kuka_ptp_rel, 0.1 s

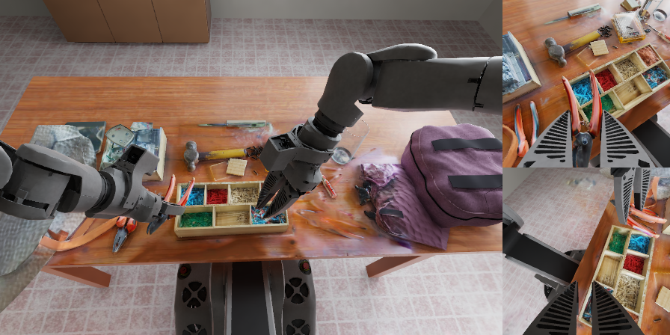R joints 24 -38 -128 -94 52 -10 60, 426 -39 164, -28 40 -87, 92 38 -12, 23. L joints -28 74 131 -124 -114 43 24, 460 189 122, 29 -26 -92, -47 -87 10, 53. Camera 188 22 742, 52 -5 -85, -4 -100 3

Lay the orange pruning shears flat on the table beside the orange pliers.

R: GRIP(24.1)
L: PTP_REL {A1 0.20, A2 1.21, A3 0.47, A4 -0.46, A5 -2.13, A6 -2.14, A7 3.32}
L: GRIP(12.1)
